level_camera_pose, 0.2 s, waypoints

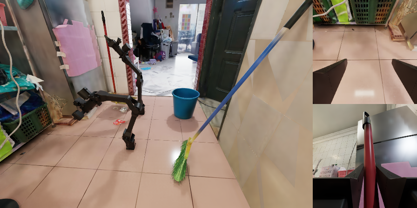R -438 -1 1240, -62 -77 -14, -22 0 97, 16. L -549 493 755, -77 64 6, 8 1 100, 85. Camera 782, 0 47 88, 100 0 0
R390500560438423486478500597016 L363623439423564506508501600085

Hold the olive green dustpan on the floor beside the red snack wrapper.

R390500545442423474459501591000
